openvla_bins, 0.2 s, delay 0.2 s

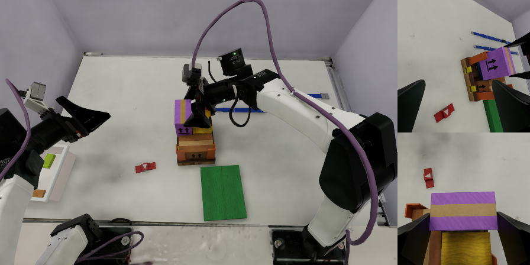R -34 -66 625, -91 23 35, -4 -88 46, 85. L -284 -39 576, 46 -61 64, 73 -15 -66, 92. Camera 706, -1 -45 -89

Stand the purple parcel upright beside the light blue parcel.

130 128 132 132 126 127 207 128 128 128 128 128 128 255
